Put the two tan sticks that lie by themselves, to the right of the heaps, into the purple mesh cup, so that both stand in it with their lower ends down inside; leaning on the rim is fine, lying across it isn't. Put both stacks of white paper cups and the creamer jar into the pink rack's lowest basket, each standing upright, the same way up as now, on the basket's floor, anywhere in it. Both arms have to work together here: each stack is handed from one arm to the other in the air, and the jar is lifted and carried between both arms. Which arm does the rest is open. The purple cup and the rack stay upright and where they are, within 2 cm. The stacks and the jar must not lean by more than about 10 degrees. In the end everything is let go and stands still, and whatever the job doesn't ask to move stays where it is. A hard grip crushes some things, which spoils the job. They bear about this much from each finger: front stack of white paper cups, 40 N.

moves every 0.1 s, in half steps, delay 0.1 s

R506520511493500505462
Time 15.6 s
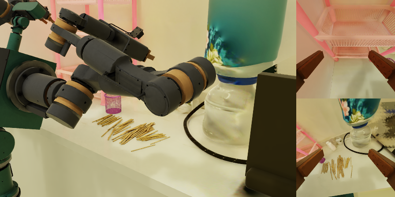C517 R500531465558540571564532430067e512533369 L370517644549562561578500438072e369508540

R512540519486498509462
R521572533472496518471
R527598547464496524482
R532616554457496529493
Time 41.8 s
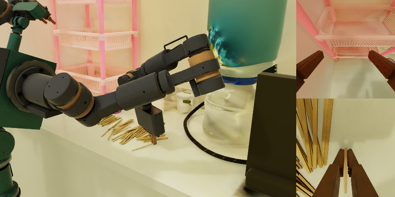C517 R508623491525596514549500413004e533523424 L370517644549562561578500438072e369507540

R492452503504496493500
R489424539509490490500
R477408563512482484500e463424534
R464418595518476481500e460432567
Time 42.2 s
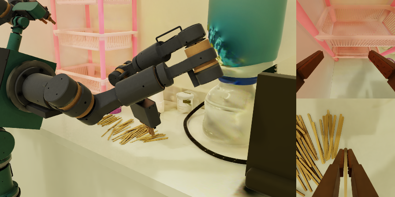C517 R504608501532592524557502418004e528514431 L370517644549562561578500438072e369507540

R452434622523472481500
R448444627523470481500
R446448627523468481500
R446448627523468481500
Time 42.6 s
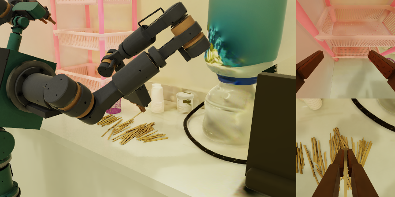C517 R494595528536580547574506433004e520505447 L370517644549562561578500438072e369507540

R444448625523470481500
R444448625523470481500
R446448627523470481500
R446450627523472481500
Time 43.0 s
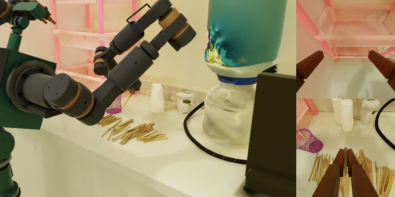C517 R484585552535567566586505450004e513503461 L370517644549562561578500438072e369507540

R443452627523472481500
R441464628522472485500
R443474630522474488500
R444492631521476492500
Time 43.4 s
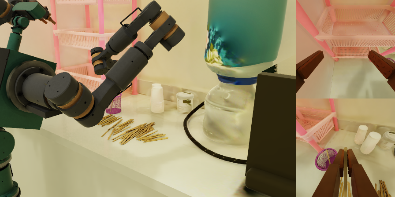C517 R470575584524548585596501472004e507509478 L370517644549562561578500438072e369507540

R443508630520478494500
R461552575513488495500
R480592522504496498500
R490594496
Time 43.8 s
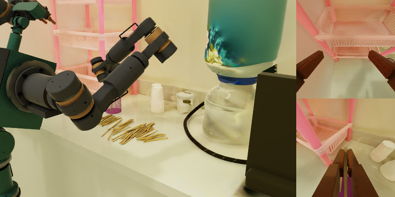C517 R463587597518540590598500480004e505522490 L370517644549562561578500438072e369507540

R494580486
R497558486
R498544487
R498522493
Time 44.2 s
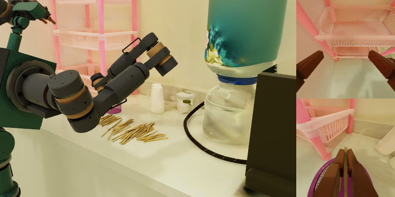C517 R462597595518540590598500480004e507530493 L370517644549562561578500438072e369507540

R499508499
hold
hold
R500498500500500500540
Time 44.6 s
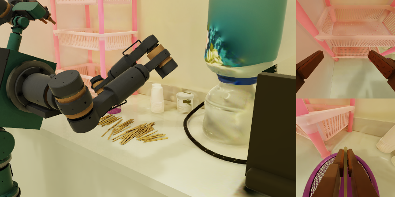C517 R462599594518541590598500480008e507531493 L370517644549562561578500438072e369507540

R500498500500500500540
R501476487501500501540
R502454474501500501540
R546450450507504498536
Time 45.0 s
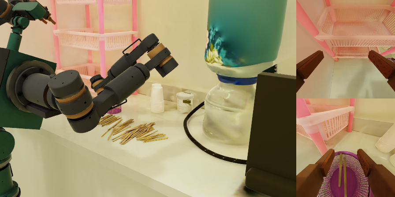C517 R462595592518541590598501480047e511531489 L370517644549562561578500438072e369507540

R586456427513508495525
R619486422514510497513
R636508424514512497500
R646522428514514497500
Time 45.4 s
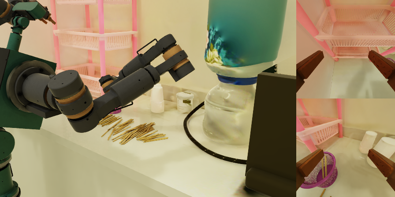C517 R488589575525528593596500474072e526536470 L370517644549562561578500438072e369507540

R642524432515514498500
R615540476511510500500
R586556516507506498500
R549546529
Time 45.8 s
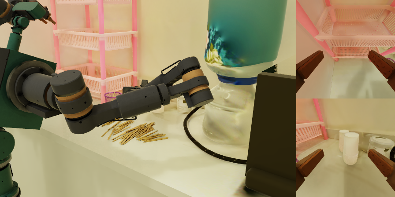C517 R509598572531520593595500468072e535547456 L370517644549562561578500438072e369507540

R522532529
R506514517
R502502504
hold
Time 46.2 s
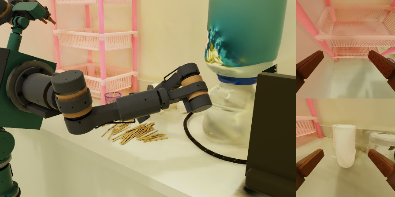C517 R511601575532520593595500468072e535551458 L370517644549562561578500438072e369507540

hold
R505510515
R508522529
R512526541
R513524548
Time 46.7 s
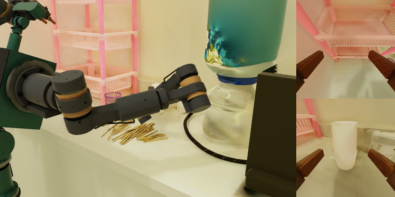C517 R513605580532520593595500468072e534552461 L370517644549562561578500438072e369507540

R515518546
R513514545e483490539
R511508538e484486535
R510504531
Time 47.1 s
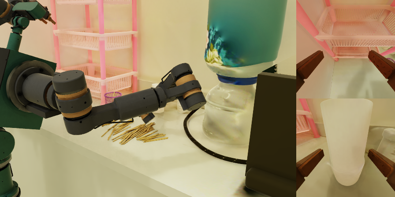C517 R515608589531520593595500468072e531552468 L370517644549562561578500438072e369507540

R505502515
R502500504
hold
hold
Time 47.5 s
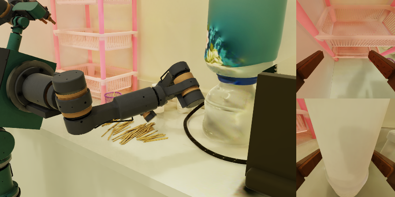C517 R516608591532520593595500467071e530551470 L370517644549562561578500438072e369507540

R500500500500502500495
R500500500500502500495
R500500500500500500495
R500500500500500500495
R500500500500500500495
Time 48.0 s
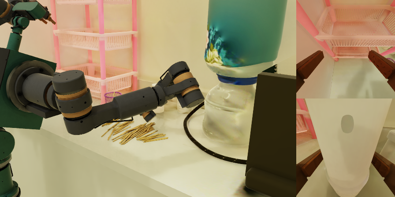C517 R516608591532520593595500467065e530551470 L370517644549562561578500438072e369507540

R500500500500500500495
R501500499500500500495
R500500500500500500495
R500500500500500500495
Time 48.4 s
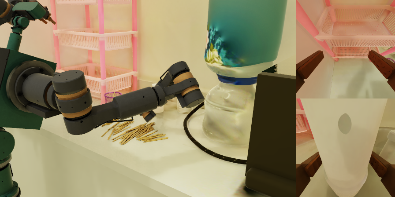C517 R516608591532520593595500467061e530551470 L370517644549562561578500438072e369507540

R500500500500500500495
R497476494500500500507 L504506490491500492500
R493454490 L509514481482498484500
R465430482500490500500 L516524468469498469500
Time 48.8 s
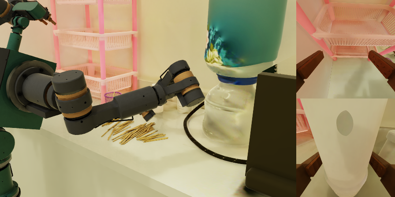C517 R515604590532521592595500468060e531547468 L371519642552563557578492438072e368506541

R438414473500480500500 L522532452457498458500
R425408466500476500500 L526538445447496454500
R418412462501476501500 L530540441443496453500
R411418461503474500500 L537544436439498457500
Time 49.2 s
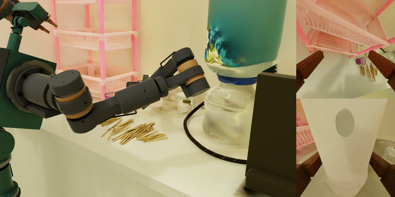C517 R500587583516521596599500484060e532537460 L377527630572560535569445453072e366503542

R405424461501472499500 L543546433435500462500
R398436463500470500500 L550548432432502467500
R392446463500470500500 L555550431428504472500
R387464463500470500500 L559550430427508479500
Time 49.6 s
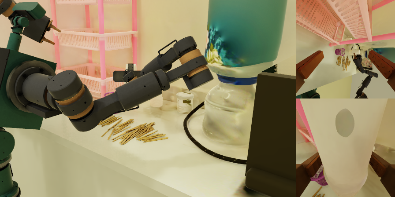C517 R475572574492521597600500508060e532529454 L390538613588548501548412495072e365501545

R381476464500468500500 L561550428426510483500
R380488462500468500500 L564548428425512493500
R378494464501470501500 L566548428424512500500
R393500469500472500500 L565544429425514507500
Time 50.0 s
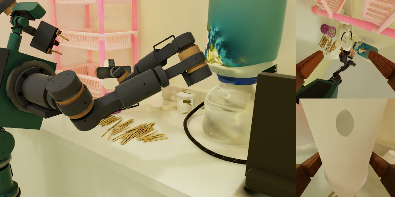C517 R453570568472521594596500528060e530527456 L402547599589537474545418536072e366501549

R407502474500476500500 L565542429425516513500
R436500481500484500500e495514523 L562536432429518518500
R456500486500488500500e498512517 L562534432432520524500
R480500495 L560530438436520525500
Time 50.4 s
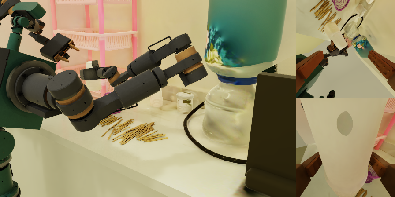C517 R438570563460521589591500541060e529528460 L415554585579526445560454565072e368503555

R493500499 L556530440437520527500
L545524452448518520500
L538520462458514516500
L527514473471508511500
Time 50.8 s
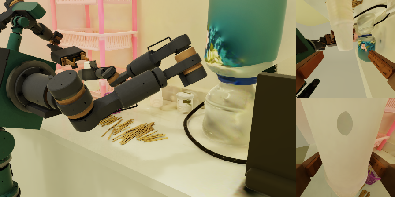C517 R437570563459521589591500542060e529529461 L426560573567512427574494567072e371507562

L516510482480506506500
L508504491490504505500
hold
hold
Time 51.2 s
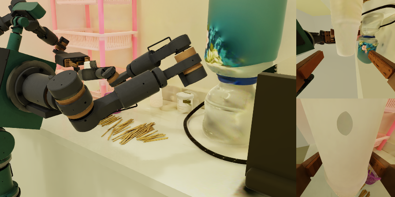C517 R437570563459521589591500542060e529529461 L428561572565509425576501566072e372509564

hold
L512502484
L527504468
L534504458
L536502455
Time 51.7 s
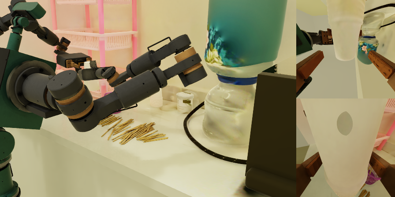C517 R437570563459521589591500542060e529529461 L432562567566509425575501566072e372509560

L531500461
L524500468
L513500482
L504500496
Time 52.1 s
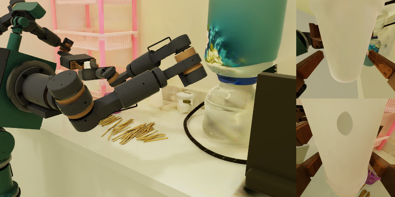C517 R437570563459521589591500542060e529529461 L438562560565509425576501565072e372509555

hold
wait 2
L500500500500500500495
L500500500500500500495
L500498500500500500495
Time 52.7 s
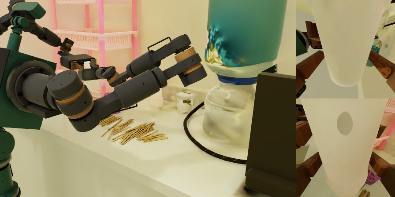C517 R437570563459521589591500542060e529529461 L438562560565509425576501565069e373509555

L500500500500500500495
L500500500500500500495
L500500500500500500495
L500500500500500500495
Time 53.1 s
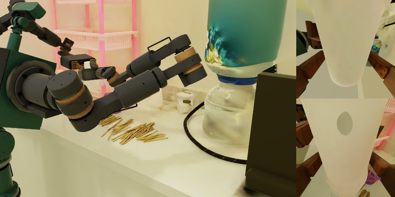C517 R437570563459521589591500542060e529529461 L438562560565509425576501565063e373509555

L500500500500500500495
L500500500500500500495
L500500500500500500495
L500500500500500500495
